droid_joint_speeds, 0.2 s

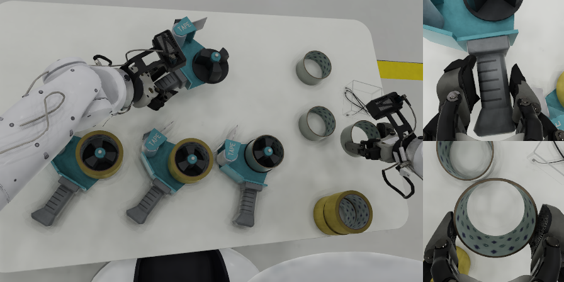R joints -53 -7 21 -110 -17 12 27, 358 -361 100, 45 15 -88, 34 -94 2, 88. L joints 46 -52 -25 -76 48 -25 -15, 477 98 100, 37 -67 -64, -88 -47 -2, 36. Camera 161 205 848, 24 -25 -94, -6 -97 24

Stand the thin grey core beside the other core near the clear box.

[-0.15, -0.30, -0.14, 0.49, -0.11, -0.12, -0.33, 0.61, 0.00, 0.00, 0.00, 0.00, 0.00, 0.00, 0.00, 1.00]
